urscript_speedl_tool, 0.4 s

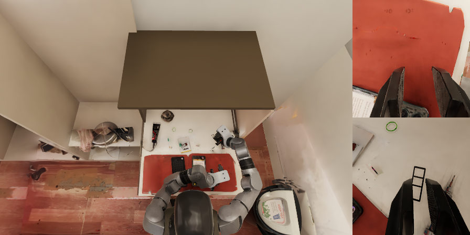R 223 975 340, -48 73 49, 76 7 64, 13. L 220 997 121, 52 84 14, 24 1 -97, 28. Camera 1055, 1 90 43, 100 -1 0

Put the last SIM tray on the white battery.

speedl(in_tool([0.010, -0.028, 0.023, -0.10, 0.00, 0.13]), a=5) # right
rq_move(224) # right
speedl(in_tool([-0.061, -0.069, -0.067, 0.12, 0.07, -0.14]), a=5) # left
rq_move(167) # left
